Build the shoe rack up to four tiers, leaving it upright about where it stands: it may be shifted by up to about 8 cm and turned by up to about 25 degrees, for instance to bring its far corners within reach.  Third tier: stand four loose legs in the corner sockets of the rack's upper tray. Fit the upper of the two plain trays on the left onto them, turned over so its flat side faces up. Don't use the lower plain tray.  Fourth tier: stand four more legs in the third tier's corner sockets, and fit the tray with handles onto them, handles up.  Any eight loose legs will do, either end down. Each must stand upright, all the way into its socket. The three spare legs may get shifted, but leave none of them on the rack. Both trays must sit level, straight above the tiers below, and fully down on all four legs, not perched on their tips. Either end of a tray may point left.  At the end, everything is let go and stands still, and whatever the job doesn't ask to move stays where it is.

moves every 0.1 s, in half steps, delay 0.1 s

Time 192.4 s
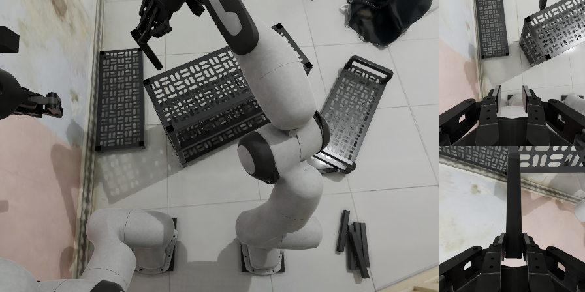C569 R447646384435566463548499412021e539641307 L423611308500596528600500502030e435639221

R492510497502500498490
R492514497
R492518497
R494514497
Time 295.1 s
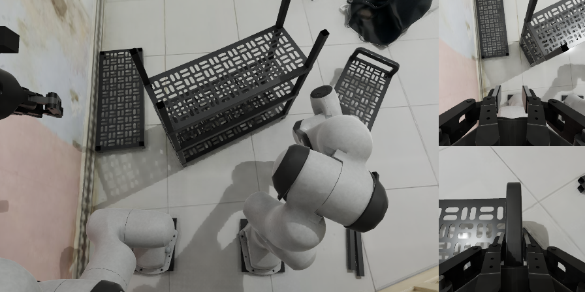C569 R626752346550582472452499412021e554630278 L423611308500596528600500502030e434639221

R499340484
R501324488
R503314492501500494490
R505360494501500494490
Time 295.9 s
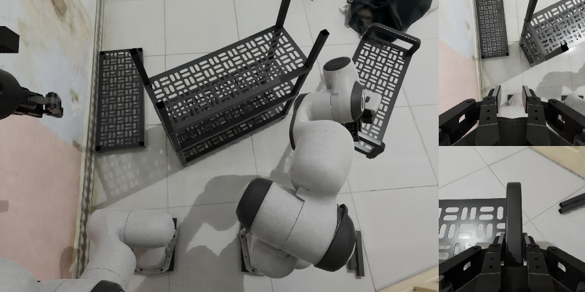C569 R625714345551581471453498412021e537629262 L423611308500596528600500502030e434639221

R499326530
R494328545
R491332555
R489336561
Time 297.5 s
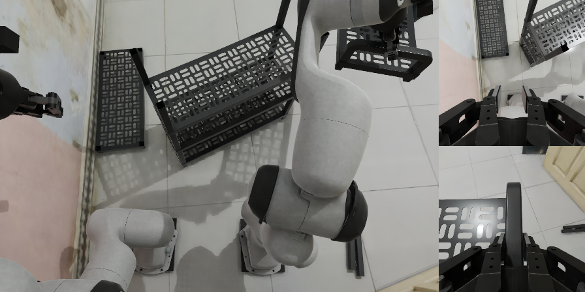C569 R613637373558581492489498401021e544629272 L423611308500596528600500502030e434639221

R496410548506448498490
R492428551506446500490
R490440549506446501490
R488448547506446500490
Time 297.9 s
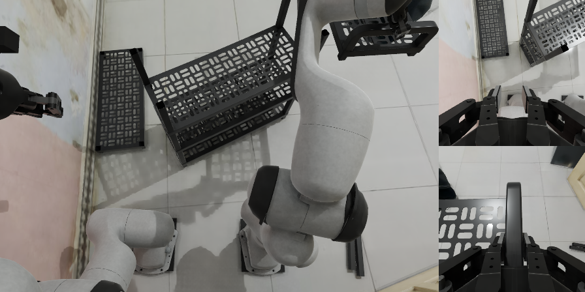C569 R610628380557581508517498401021e544629272 L423611308500596528600500502030e434639221

R488452545506448500490
R484456544506448500490
R481458542506448500490
R479464542506446500490
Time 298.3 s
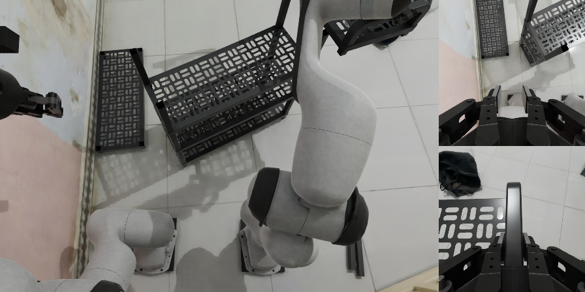C569 R606624387552582524543499410021e544628270 L423611308500596528600500502030e434639221

R477470542506446500490
R477478542506446500490
R475484542506448500490
R475488540506448500490
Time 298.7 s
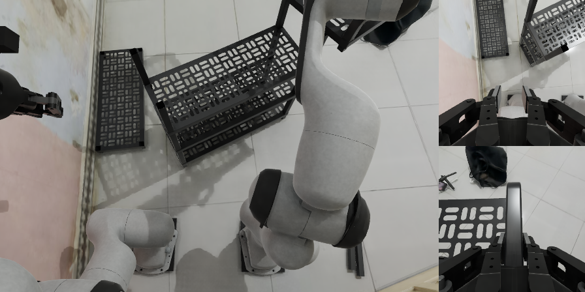C569 R601622394542582538567500426021e545628270 L423611308500596528600500502030e434639221

R473490540506448500490
R471490539506448500490
R471490539506448500490
R471490541504448500490
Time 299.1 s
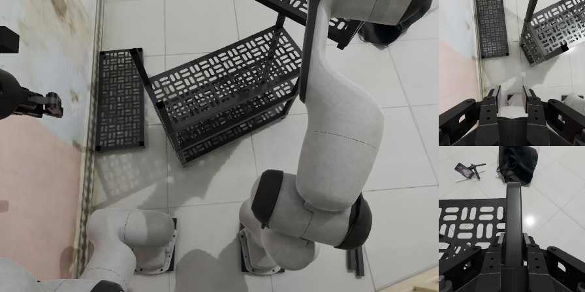C569 R596622400530582549585500447021e546628269 L423611308500596528600500502030e434639221

R471492543504448502490
R470492545504448502490
R470492549506448503490
R470490551506448503490
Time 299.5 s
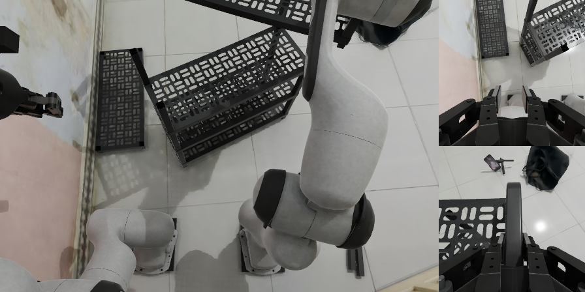C569 R589623405516582555596500472021e547628270 L423611308500596528600500502030e434639221

R470488551506448503490
R470486551504448502490
R470488549504446504490
R466490547502446504490
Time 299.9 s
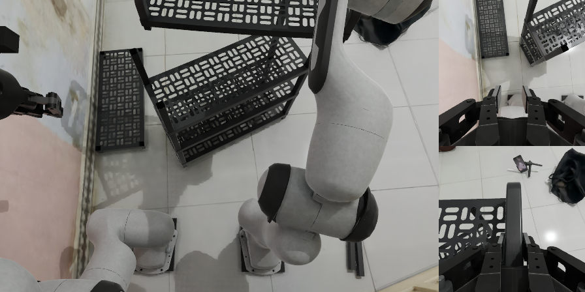C569 R583623411500581558600500499021e550629274 L423611308500596528600500502030e434639221

R464492547500446504490
R456494550500446504490
R446494555500446504490
R444496555500450504490
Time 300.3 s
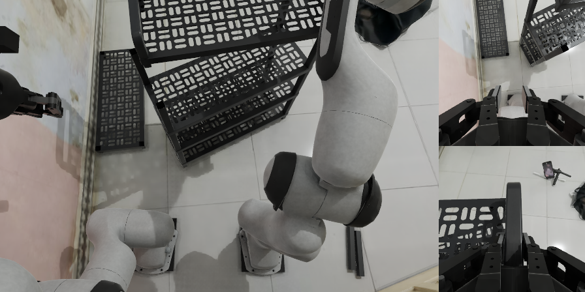C569 R575624417484581556596501527021e553630281 L423611308500596528600500502030e434639221

R450498552500458504490
R460498546500466504490
R477494532500478506490
R492502521500486506490
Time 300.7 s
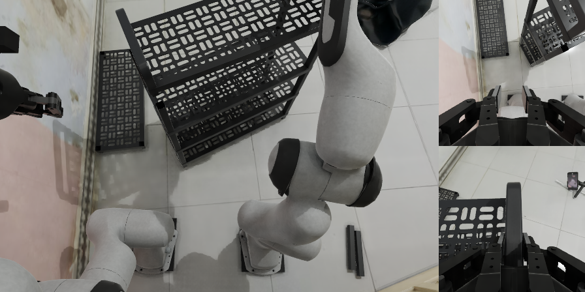C569 R566626424473581551589501546021e556632289 L423611308500596528600500502030e434639221

R501506510500492506490
R504512504498496504490
R506514501
R506516500
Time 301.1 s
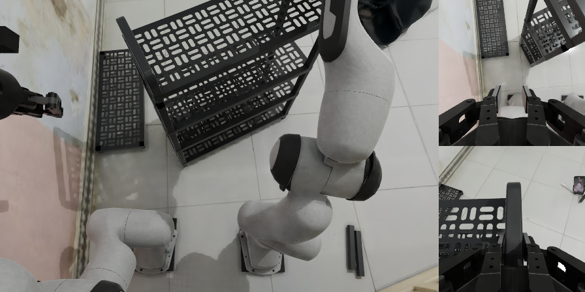C569 R566628425472582550588501548021e557633291 L423611308500596528600500502030e434639221

R506518500
R504518500
R504516500
R504510498
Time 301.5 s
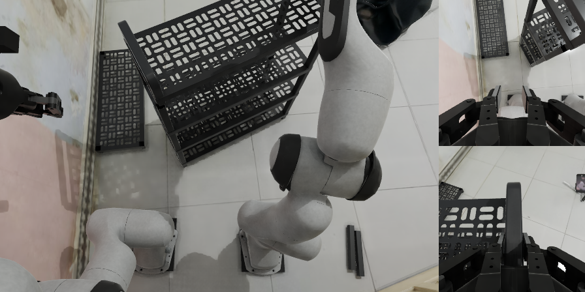C569 R566631426471582549587501549021e557633291 L423611308500596528600500502030e434639221

R503502494
R505498492
R505494492
R505494492
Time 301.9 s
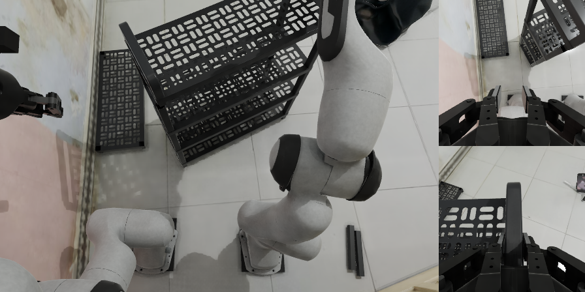C569 R566632426471582549587501549021e557633291 L423611308500596528600500502030e434639221

R505494492
R505496494
R505498494
R504500498
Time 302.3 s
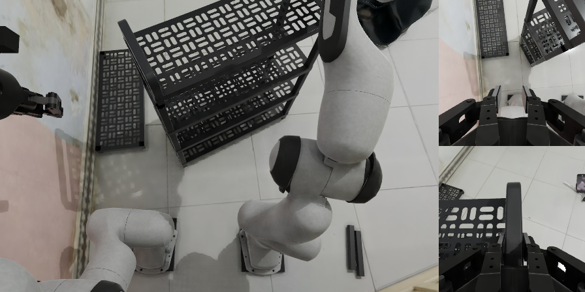C569 R567631425470581550588502548021e556633290 L423611308500596528600500502030e434639221

hold
hold
hold
hold
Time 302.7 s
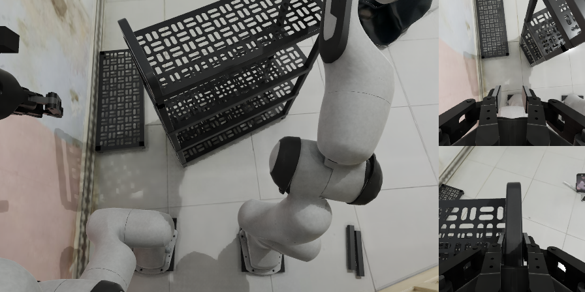C569 R567632425470581550588503548021e556632289 L423611308500596528600500502030e434639221

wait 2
R500504498
R498508494
R495512490
R495510490
R497506490
R499502492
